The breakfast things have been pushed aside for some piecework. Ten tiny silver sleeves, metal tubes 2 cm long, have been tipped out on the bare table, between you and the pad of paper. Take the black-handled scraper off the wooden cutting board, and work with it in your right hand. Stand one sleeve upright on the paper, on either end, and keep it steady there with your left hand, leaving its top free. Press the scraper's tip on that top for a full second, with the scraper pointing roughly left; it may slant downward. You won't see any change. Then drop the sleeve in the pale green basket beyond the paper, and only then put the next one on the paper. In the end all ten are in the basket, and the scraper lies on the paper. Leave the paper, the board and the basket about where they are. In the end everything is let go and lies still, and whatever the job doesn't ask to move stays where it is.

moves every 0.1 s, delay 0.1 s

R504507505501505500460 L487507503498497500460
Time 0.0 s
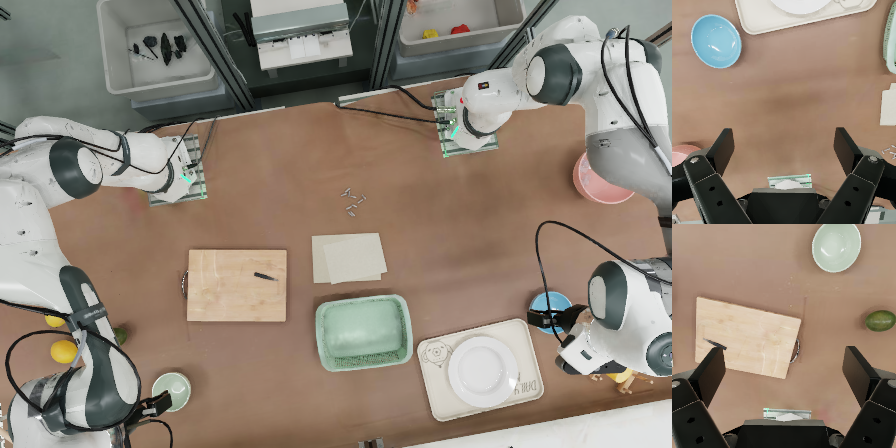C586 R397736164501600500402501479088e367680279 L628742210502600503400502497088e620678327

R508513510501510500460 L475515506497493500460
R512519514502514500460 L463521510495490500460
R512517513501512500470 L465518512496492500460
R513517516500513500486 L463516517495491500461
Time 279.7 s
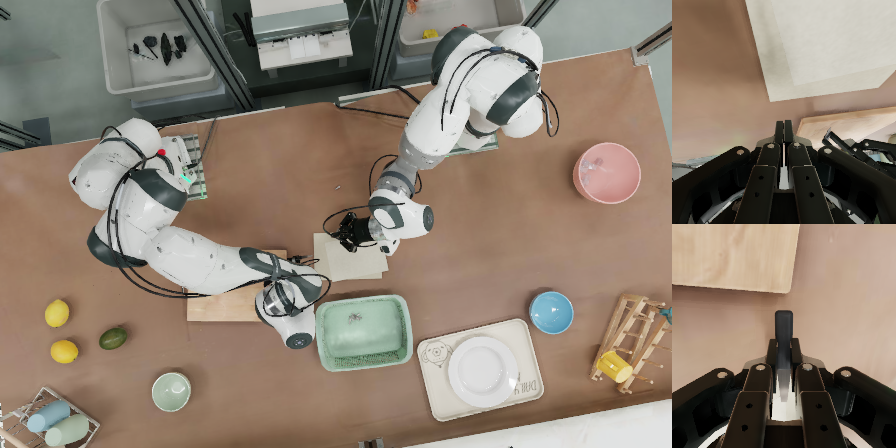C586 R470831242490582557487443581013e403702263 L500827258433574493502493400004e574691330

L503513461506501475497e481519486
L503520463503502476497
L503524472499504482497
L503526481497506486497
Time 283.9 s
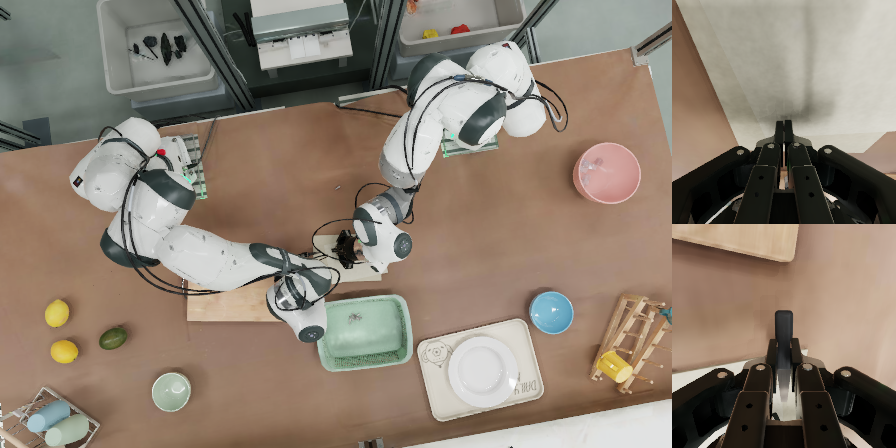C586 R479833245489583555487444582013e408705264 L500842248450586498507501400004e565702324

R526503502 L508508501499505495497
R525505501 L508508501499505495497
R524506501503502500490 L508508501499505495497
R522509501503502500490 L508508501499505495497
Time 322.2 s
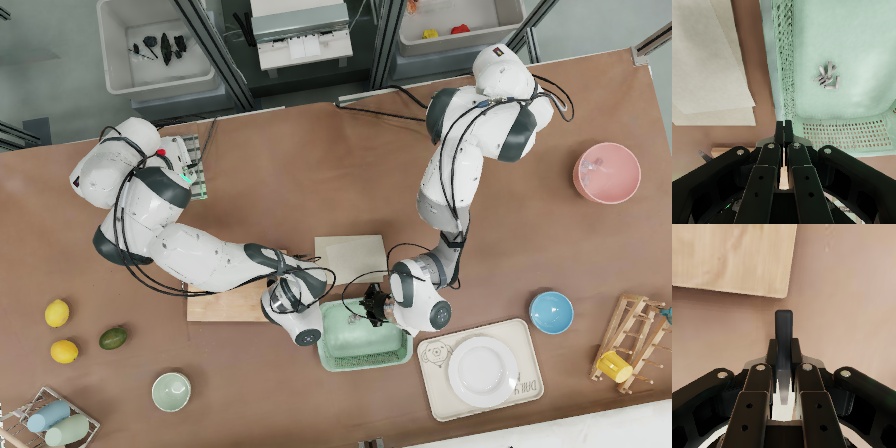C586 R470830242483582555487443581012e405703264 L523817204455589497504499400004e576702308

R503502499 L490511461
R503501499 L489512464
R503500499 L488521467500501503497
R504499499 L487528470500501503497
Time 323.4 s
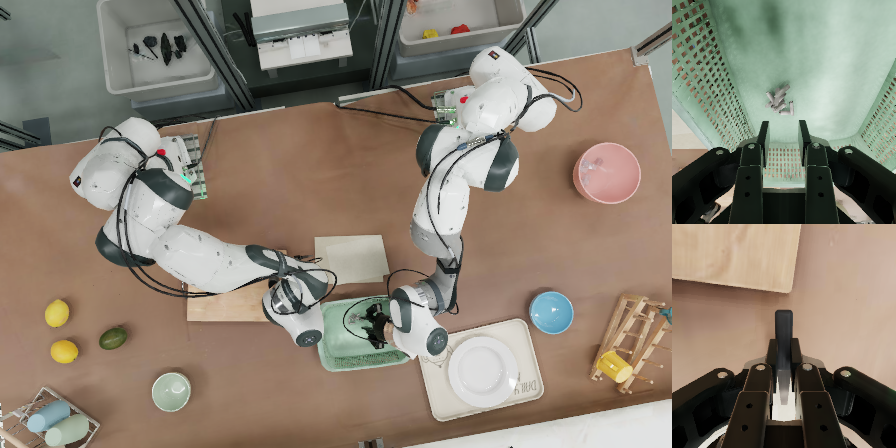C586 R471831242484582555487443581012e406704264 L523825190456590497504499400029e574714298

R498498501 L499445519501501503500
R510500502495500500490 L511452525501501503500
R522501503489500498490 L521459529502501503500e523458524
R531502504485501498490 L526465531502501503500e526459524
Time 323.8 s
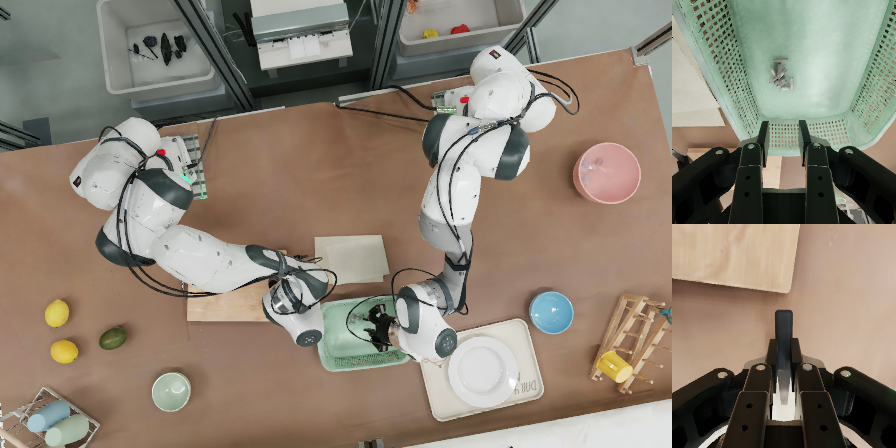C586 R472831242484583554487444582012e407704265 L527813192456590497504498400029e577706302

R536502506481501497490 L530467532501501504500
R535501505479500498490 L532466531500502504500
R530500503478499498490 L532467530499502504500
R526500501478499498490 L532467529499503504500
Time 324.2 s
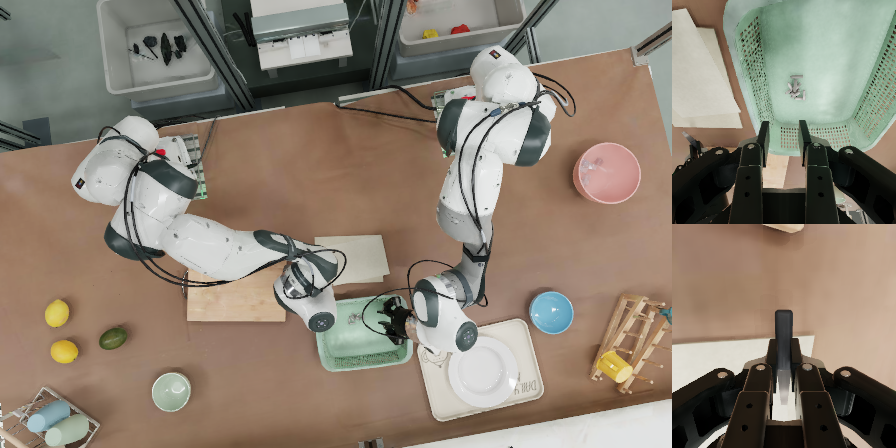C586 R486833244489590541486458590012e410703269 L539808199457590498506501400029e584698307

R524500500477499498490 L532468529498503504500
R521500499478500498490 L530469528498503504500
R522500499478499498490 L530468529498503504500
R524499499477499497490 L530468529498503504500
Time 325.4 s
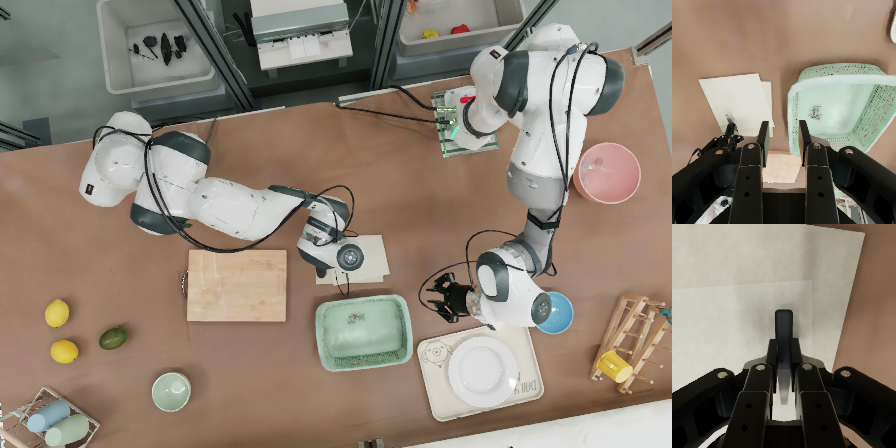C586 R507839247495600504486495599012e419705282 L570794215456590499506502400029e605681323

R500509495495498499490 L490489502497503503500
R502506499496498499490 L491488501497503503500
R503505500497499498490 L493489500497502503500
R503506500498499498490 L496490500498501503500
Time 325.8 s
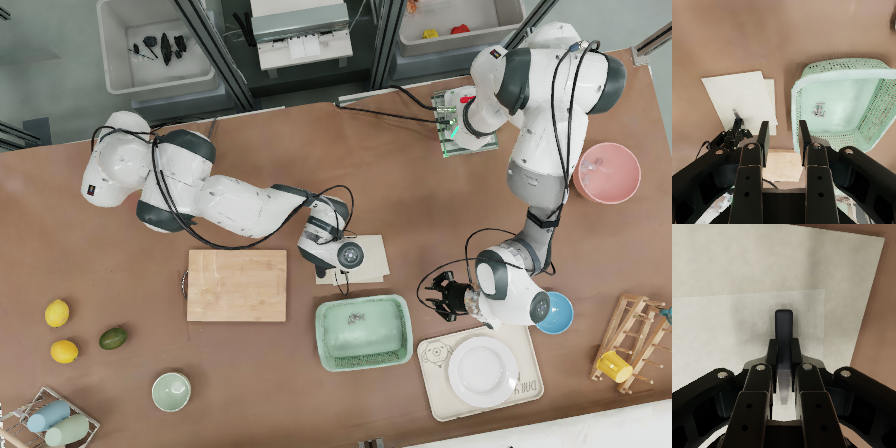C586 R506842246494600501485498599012e421706283 L568792216455590499503501400029e606680324

R503504499498499498490 L498493500
R503503499498499498490 L499497500
R503502499498499498526
R503502499498499498526 L498502500
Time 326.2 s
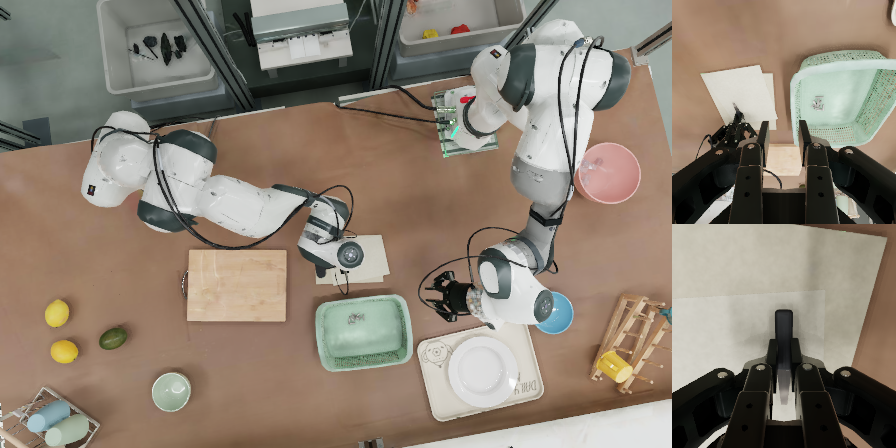C586 R506843246494600501485498599012e421707283 L568790216454589498503499400029e607680325

R503502499498499498526 L498502499
R503502499498499498517 L498501499
R502501500 L498500498
L499501498
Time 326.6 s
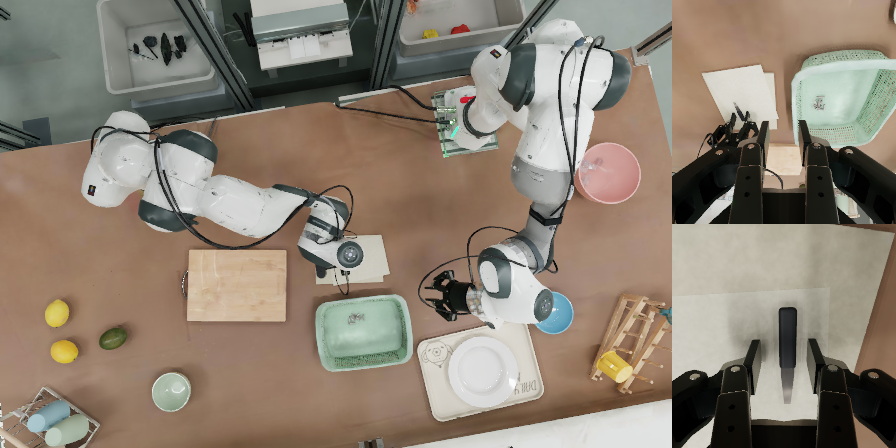C586 R507843245495600500485499599038e421707283 L567791216454589498503500400029e607680325

L499501498
R498499501 L500501498
R498499501 L500501498
R498499500e500498505 L500501498
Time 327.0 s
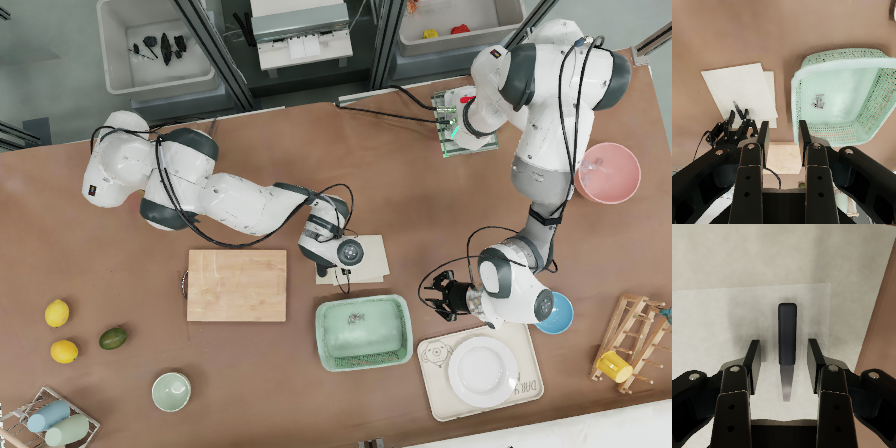C586 R507844245495600499485500599039e422707284 L567790216453588498503500400029e607680325

R498499501 L500501498
R498499501 L500501498
R498485501 L500501499
R498472501 L500501498
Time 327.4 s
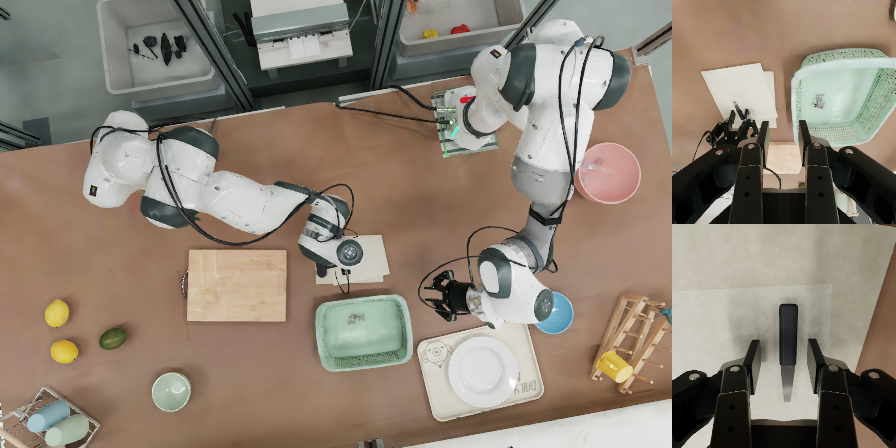C586 R507843245495600499485500599039e421706285 L567790216453588498503500400029e607680325

R491459500500501500500 L500501498
R483449500501502500500
R481456501
R471460501501503501500
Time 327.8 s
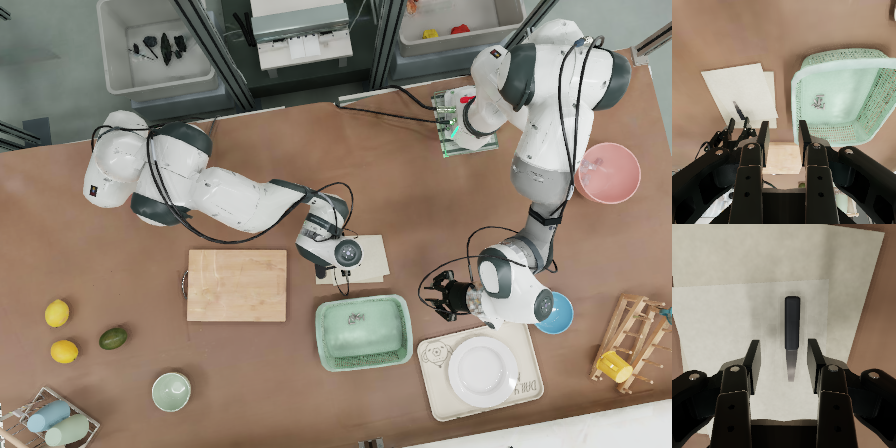C586 R507835244497600499485501599039e418703286 L567791216453588498503500400029e607680325

R463466500501505501500
R457469499501506500500
R454468499501507500500
R454467499501507499500
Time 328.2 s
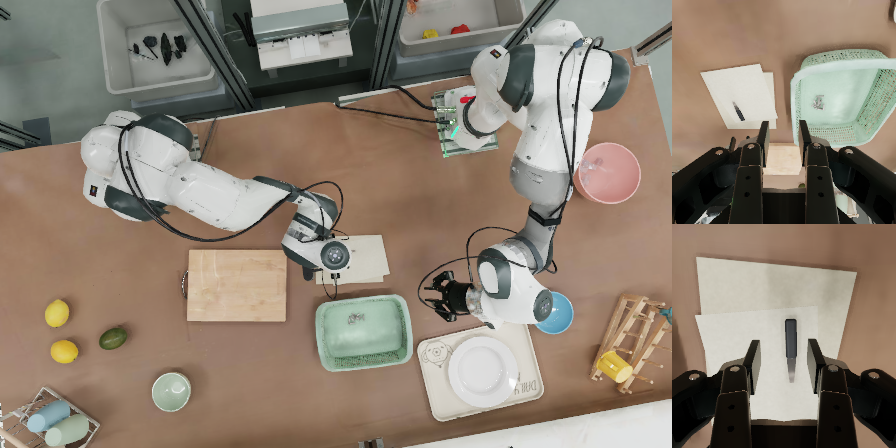C586 R496825243497600499489501599039e409693288 L567791216454589498503500400029e607680325

R455466499501508498500
R456466498501508497500
R456466497501508497500
R456466497500509497500
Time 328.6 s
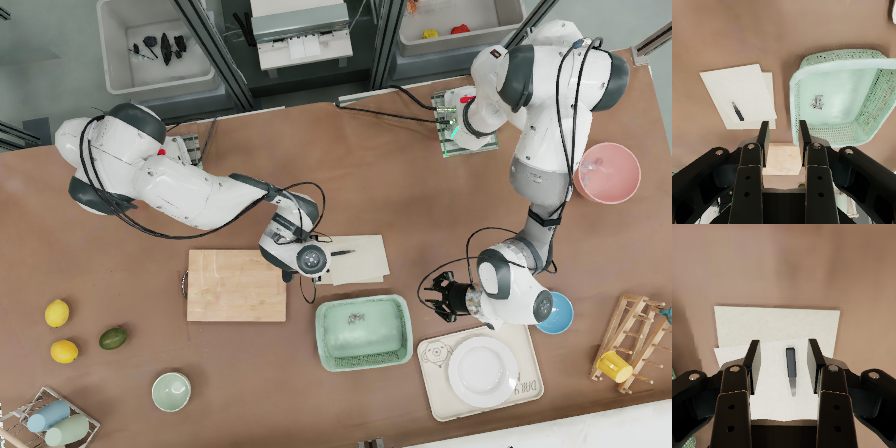C586 R484817241498600500495500600039e398685291 L567791216454589498503499400029e606680325

R457466496500509497500
R457466496500509497500
R460468496499508498500
R469474497499507499500
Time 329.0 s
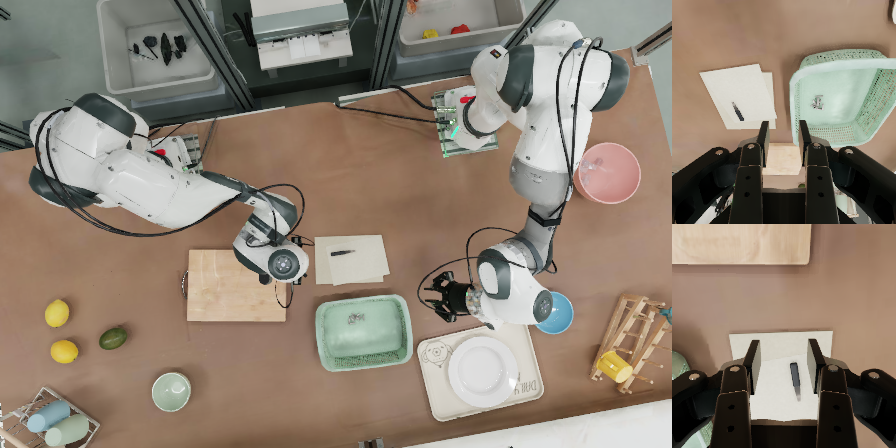C586 R472809240501600501502499600039e386680293 L567791216454589498503499400029e606680325

R472476497498506499500
R475479496498505500500
R477481494498505501500
R478482493497504501500
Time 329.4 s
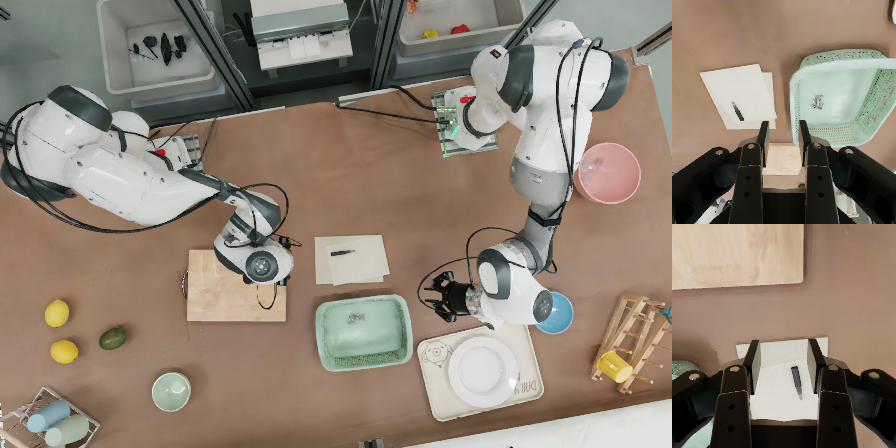C586 R465805241504600502506497600039e377677295 L567791216454589498503499400029e606680325

R480483493497504502500
R482484493497503502500
R484484493497503502500
R484485493497503503500
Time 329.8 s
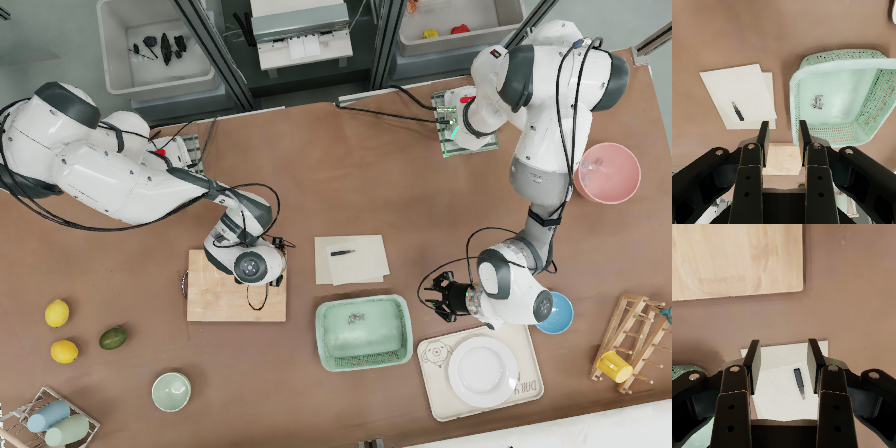C586 R462803240505600502508498600039e373676296 L567791216454589498503499400029e606680325

R484485493497503503500
R484485493498503503500
R487486493498503503500
R489488493497502503500
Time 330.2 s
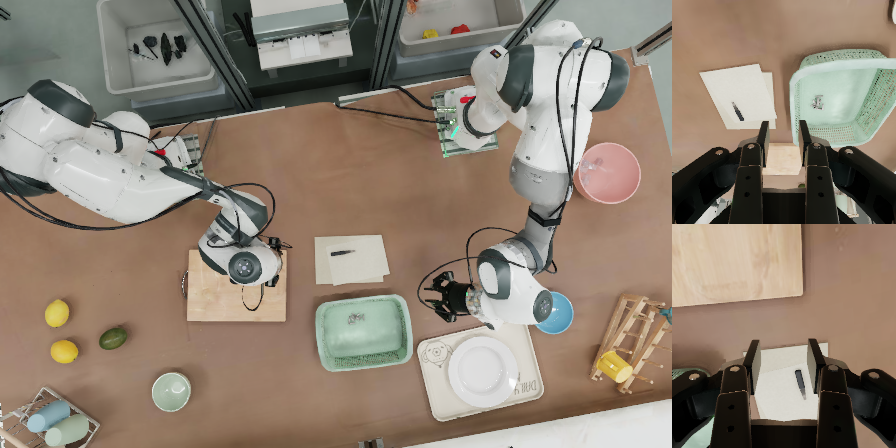C586 R460801240506600502509497600039e370676297 L567791216454589498503499400029e606680325

R491489493497502503500
R492490493497502503500
R493491493497502503500
R493490493497502503500
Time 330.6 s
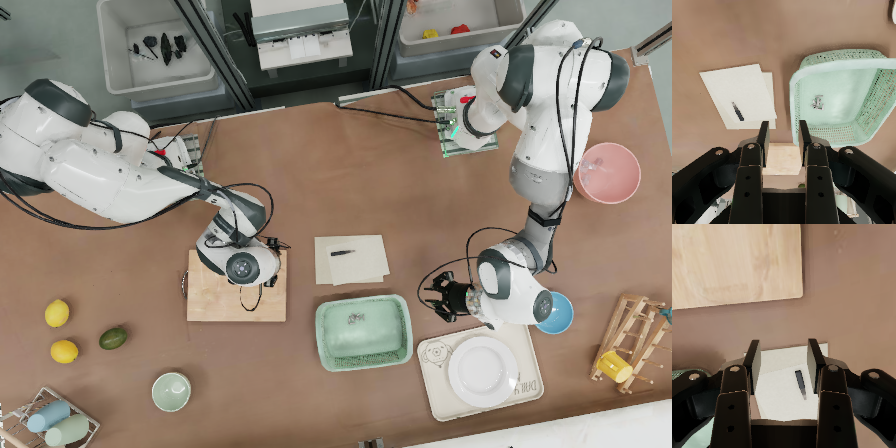C586 R459801240505600502510498599039e369675297 L567791216454589498503499400029e606680325

R495491494498501502500
R497492496
R500495498
R502498499
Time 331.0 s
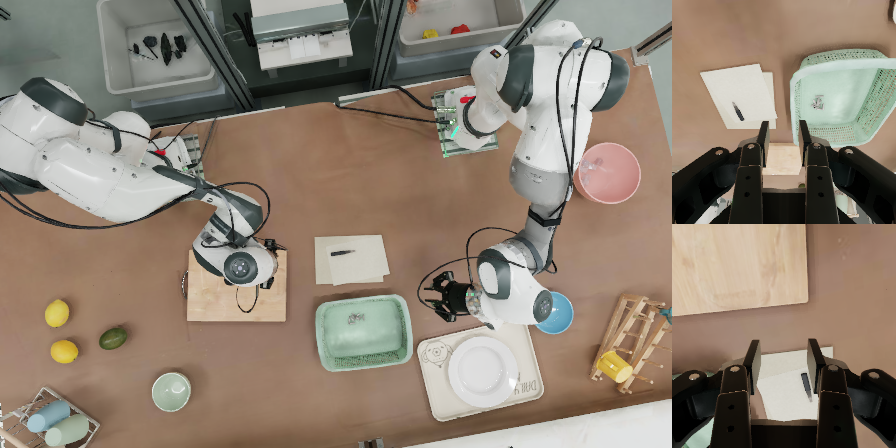C586 R457798238504600500511499599039e367675298 L567791216454589498503500400029e606680325

R503501500
R503502499
R502502499
R501502498
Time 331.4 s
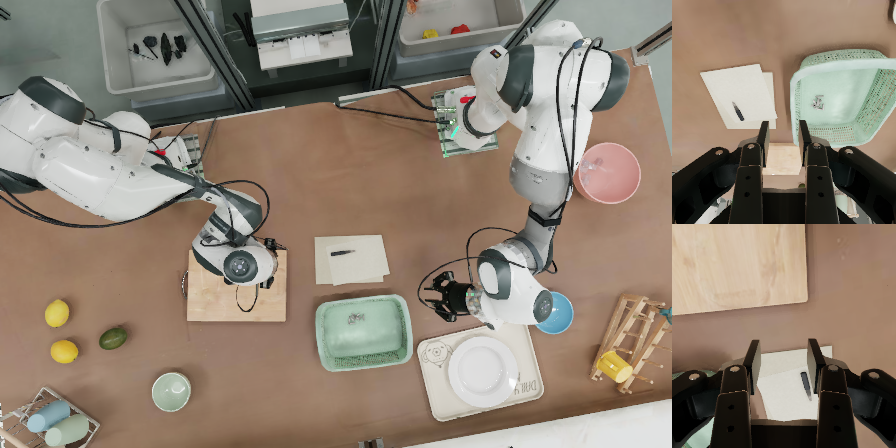C586 R457798239504600500511500599039e367675298 L567791216454589498503500400029e606680325

R501502498
R502502498
R502502498
R502502498
R501502499
R501502499
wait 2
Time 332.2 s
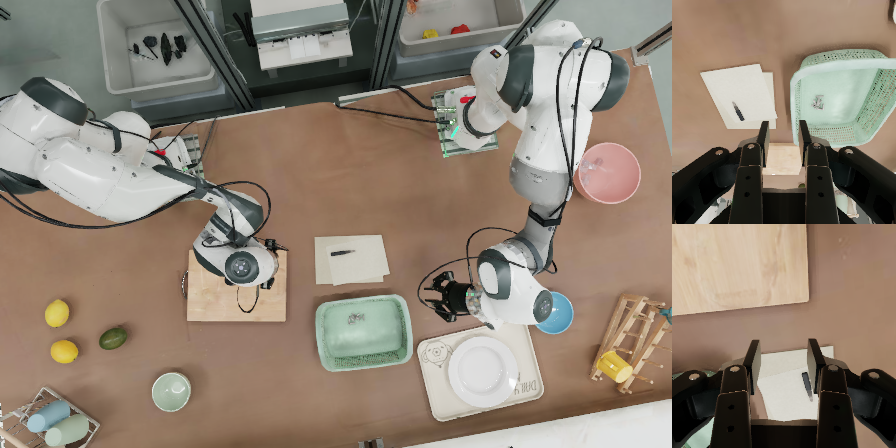C586 R457798238503600500511500599039e368675298 L567791216454589498503500400029e606680325

hold
hold
hold
hold
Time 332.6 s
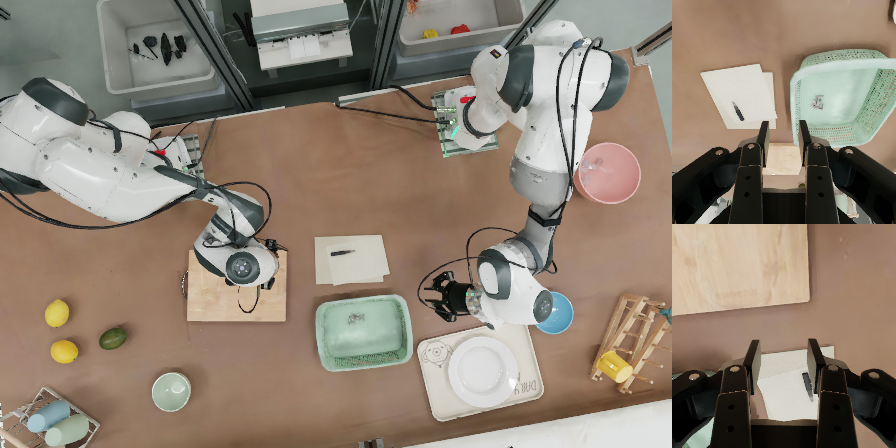C586 R458798238503600500511500599039e368675298 L567791216454589498503500400029e606680325

hold
hold
hold
hold
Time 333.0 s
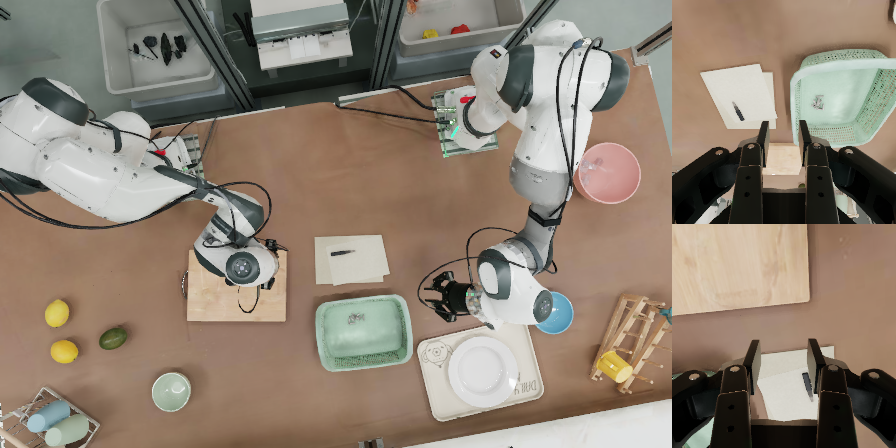C586 R458798238503600500511500599039e368675298 L567791216454589498503500400029e606680325

hold
hold
hold
hold
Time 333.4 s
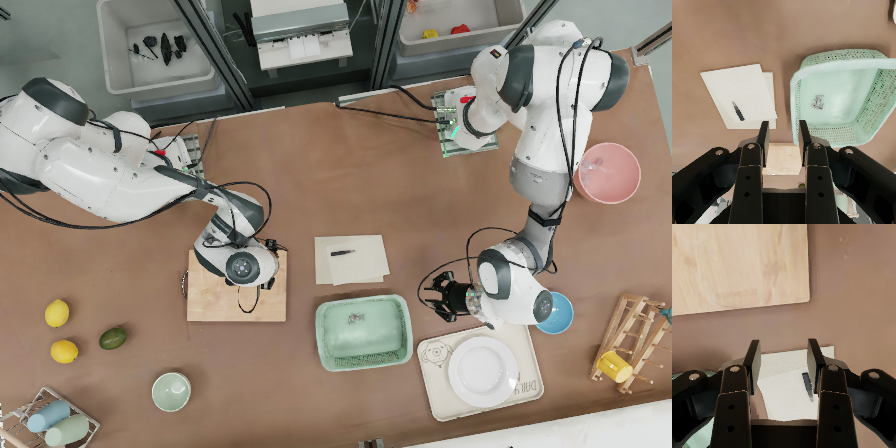C586 R458798238503600500511500599039e368675298 L567791216454589498503500400029e606680325

done
